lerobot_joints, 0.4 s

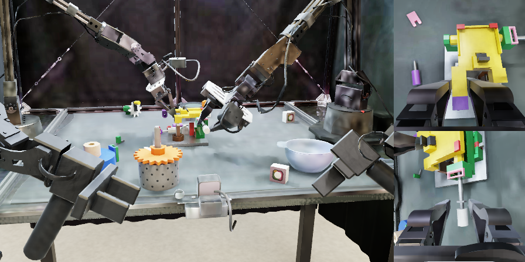R joints 23 10 31 -62 39 -10, -50 -39 82, 38 57 -73, -4 -78 -63, 27. L joints 16 5 30 -22 26 34, 89 43 79, -2 -53 -85, -100 2 1, 16. Camera -1022 106 369, 95 -11 -30, -12 -99 0
{"right_j1.pos": 22.6, "right_j2.pos": 10.4, "right_j3.pos": 30.7, "right_j4.pos": -62.5, "right_j5.pos": 39.5, "right_j6.pos": -9.6, "right_grip.pos": 44, "left_j1.pos": 15.8, "left_j2.pos": 4.7, "left_j3.pos": 30.3, "left_j4.pos": -21.8, "left_j5.pos": 26.1, "left_j6.pos": 33.8, "left_grip.pos": 26}

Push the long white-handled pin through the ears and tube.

{"right_j1.pos": 23.5, "right_j2.pos": 10.8, "right_j3.pos": 30.3, "right_j4.pos": -62.3, "right_j5.pos": 39.1, "right_j6.pos": -9.7, "right_grip.pos": 45, "left_j1.pos": 15.8, "left_j2.pos": 4.7, "left_j3.pos": 30.3, "left_j4.pos": -21.8, "left_j5.pos": 26.1, "left_j6.pos": 33.8, "left_grip.pos": 0}
